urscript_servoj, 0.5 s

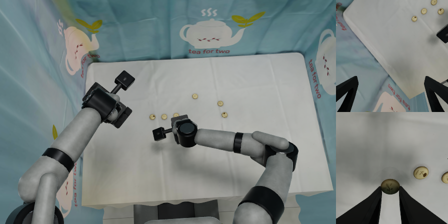R joints -51 30 -78 -108 -15 60 -62, 378 -30 48, -1 -1 -100, 98 18 -1, 23. L joints -128 44 -110 -95 97 55 -15, 399 196 351, 29 2 -96, -63 -75 -20, 89. Camera 55 21 1258, 33 0 -94, -5 -100 -2
servoj([-0.8944, 0.5202, -1.3631, -1.8800, -0.2663, 1.0495, -1.0791]) # right
rq_move(189) # right
servoj([-2.2278, 0.7608, -1.9159, -1.6527, 1.6957, 0.9650, -0.2661]) # left
rq_move(3) # left

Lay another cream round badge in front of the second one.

servoj([-0.8579, 0.2332, -1.2997, -1.5341, -0.3296, 0.9726, -1.1298]) # right
rq_move(200) # right
